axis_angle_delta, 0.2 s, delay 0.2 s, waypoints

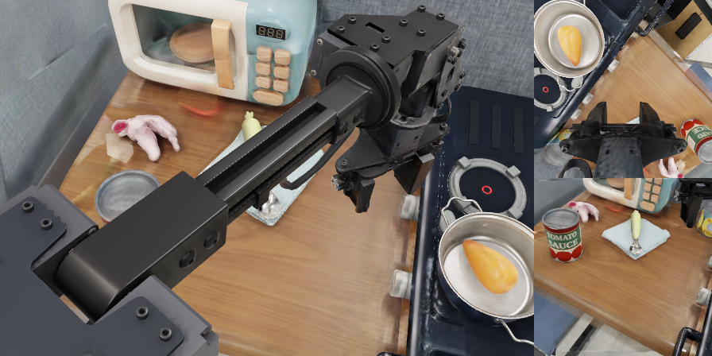R 293 -112 160, -3 1 -100, -72 70 3, 40. Camera -5 -120 576, 53 20 -82, 35 -94 0

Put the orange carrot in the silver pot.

position: 0.0 0.4 0.4; rotation: 0.21 -0.96 0.19 1.8; gripper: 4.2
